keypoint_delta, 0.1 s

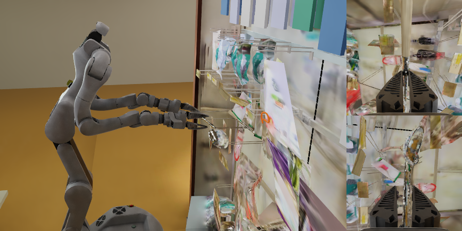R 181 676 1754, 99 11 13, -10 99 -4, 56. L 143 676 1884, 96 28 1, 28 -96 9, 19. Base. Camera 816, 0 34 94, 100 0 0

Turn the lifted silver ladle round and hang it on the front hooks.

R507500501500495500500504500 L492500500494519501505483504
